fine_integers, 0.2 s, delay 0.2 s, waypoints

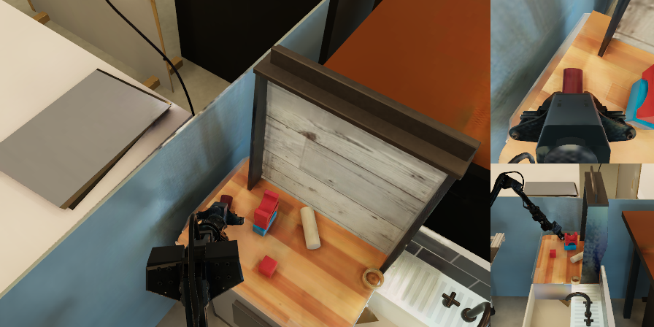R 339 269 21, 57 30 -76, 48 -88 1, 27. Camera 35 -24 843, 44 34 -83, 60 -80 0
33940,26876,2145,-27189,-6978,-10009,2698

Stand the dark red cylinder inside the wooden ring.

33353,26626,6383,-26566,-10373,-11469,22
